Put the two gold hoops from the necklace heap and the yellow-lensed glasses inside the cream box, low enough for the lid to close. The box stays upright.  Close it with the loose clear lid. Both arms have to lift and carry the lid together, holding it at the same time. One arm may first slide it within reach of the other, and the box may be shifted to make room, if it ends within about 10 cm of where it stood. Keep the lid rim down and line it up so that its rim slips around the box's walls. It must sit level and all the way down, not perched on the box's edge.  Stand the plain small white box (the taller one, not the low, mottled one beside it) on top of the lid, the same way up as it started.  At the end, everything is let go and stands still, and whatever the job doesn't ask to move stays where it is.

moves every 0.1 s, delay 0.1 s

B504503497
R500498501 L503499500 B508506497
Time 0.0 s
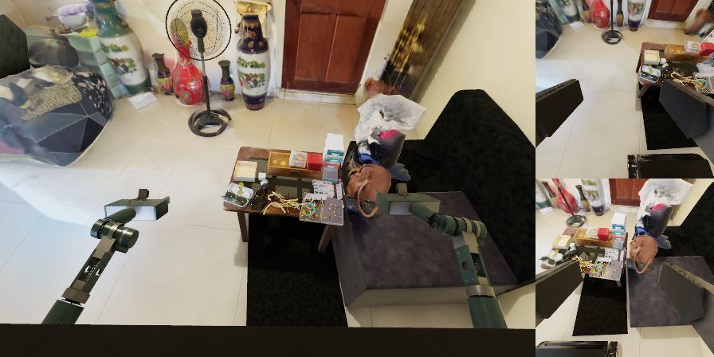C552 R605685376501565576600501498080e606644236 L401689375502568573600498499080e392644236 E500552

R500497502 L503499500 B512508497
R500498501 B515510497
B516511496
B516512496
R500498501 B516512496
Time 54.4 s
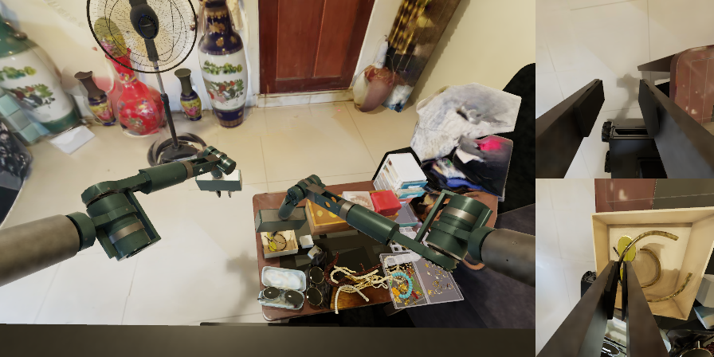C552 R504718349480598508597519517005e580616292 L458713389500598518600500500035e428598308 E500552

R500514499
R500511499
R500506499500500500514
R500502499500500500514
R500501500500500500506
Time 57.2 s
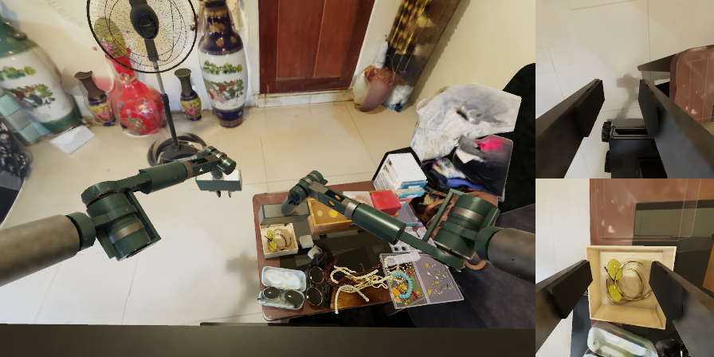C552 R510714363484594530598511518060e587617292 L458713389500598518600500500035e428598308 E500552

R517500545526496498500e514508495
R510495537524494499500e514508494
R504492528521493500500e512507495
R500493517515493501500e510505496
R499496508508495501500e507504497
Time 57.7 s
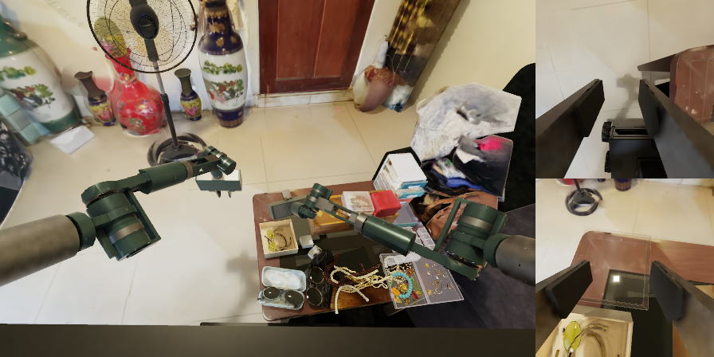C552 R514711381480574564595500530060e592621290 L458713389500598518600500500035e428598308 E500552

R500500502503498500500e502502499
hold
hold
hold
hold
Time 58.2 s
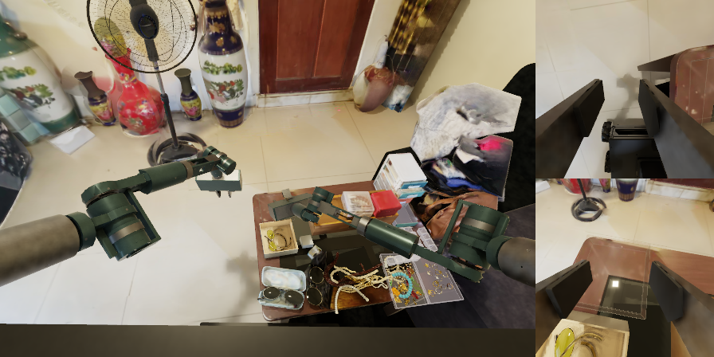C552 R514711382478572565595500532060e593621289 L458713389500598518600500500035e428598308 E500552

R499505500
R499509500
R498517499
R496523498500499500500
R497519497
R499512498
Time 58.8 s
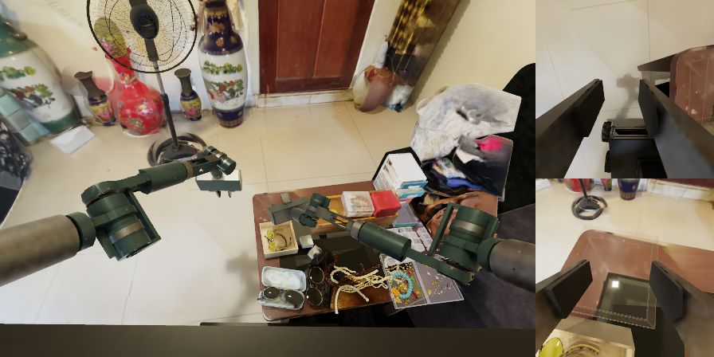C552 R513719381477572566594499533060e588622288 L458713389500598518600500500035e428598308 E500552

R499509500
R499507500
R496504499
R493501499
R489500499
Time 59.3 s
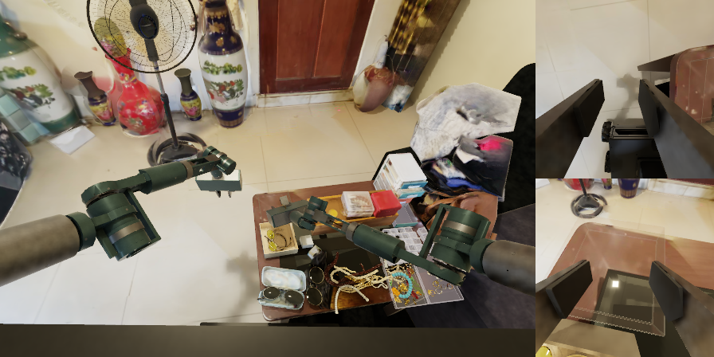C552 R512721381477572566594500533060e583621288 L458713389500598518600500500035e428598308 E500552

R488500500
R487500499
R487500499
R488501499
R490500500
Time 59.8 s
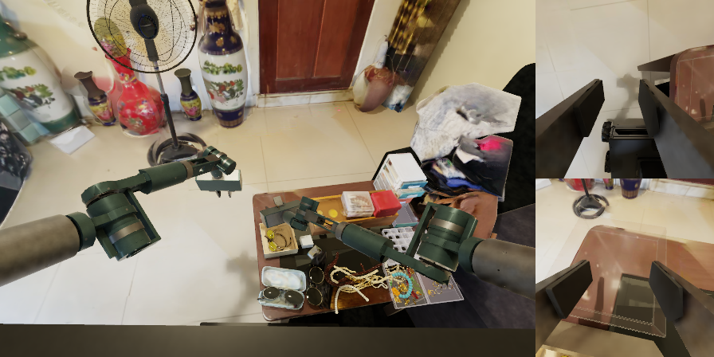C552 R506721381477572566594500533060e577619288 L458713389500598518600500500035e428598308 E500552

R494494500
R498489500
R505484500498499504510
R510480499496500507510e545513500
R517483500495500509500e545510500
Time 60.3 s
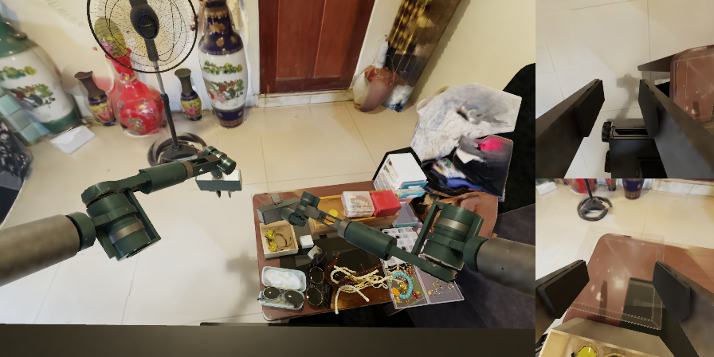C552 R506715380474573563594505533070e583620288 L458713389500598518600500500035e428598308 E500552

R516487499494500511500
R515493500496500507500
R510496500498500504500
R504498500
hold
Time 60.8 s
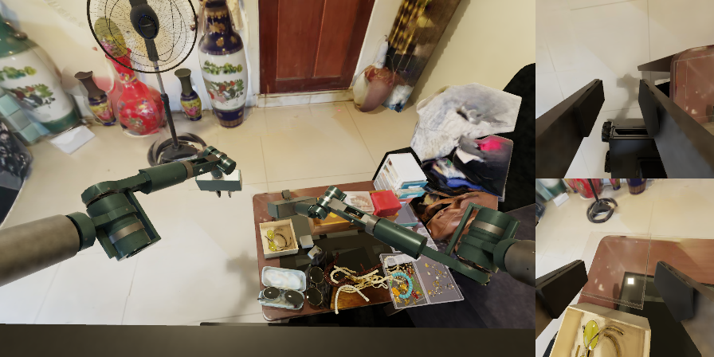C552 R511711379464573558593520532070e597622289 L458713389500598518600500500035e428598308 E500552

hold
hold
L500502503502500499500e497504499
L500506511506500498500e490512497
L501510519511499495500e480522493
L504513523515500492500e471532488
